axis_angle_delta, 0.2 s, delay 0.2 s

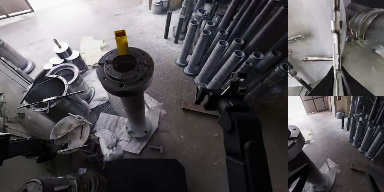R 481 -220 400, 93 2 -37, 0 -100 -4, 99. L 298 509 14, 0 1 -100, -97 -23 0, 12. Base. Camera 217 23 784, 50 0 -86, 1 -100 0

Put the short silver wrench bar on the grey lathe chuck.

left position: -0.6 -0.8 0.9; rotation: 0.10 0.87 -0.48 1.4; gripper: 0.0
base: 0.0 0.0 0.0
